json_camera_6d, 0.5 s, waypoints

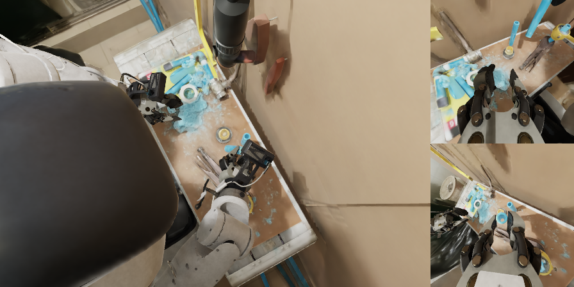R 65 20 902, 17 -69 70, 83 49 28, 22. L -105 -87 991, 90 18 40, -8 96 -27, 29. Camera 1070, 0 -17 -99
{"right": {"position": [0.065, 0.020, 0.902], "rotation": [0.535, -0.533, -0.655, 0.827, 0.490, 0.276], "gripper": 0.022}, "left": {"position": [-0.105, -0.087, 0.991], "rotation": [0.432, -0.210, -0.877, -0.078, 0.960, -0.269], "gripper": 0.029}}

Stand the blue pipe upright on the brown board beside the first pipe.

{"right": {"position": [0.105, 0.024, 0.960], "rotation": [0.292, -0.690, -0.662, 0.886, 0.456, -0.084], "gripper": 0.006}, "left": {"position": [-0.143, -0.134, 1.023], "rotation": [0.595, -0.448, -0.668, 0.418, 0.882, -0.219], "gripper": 0.028}}
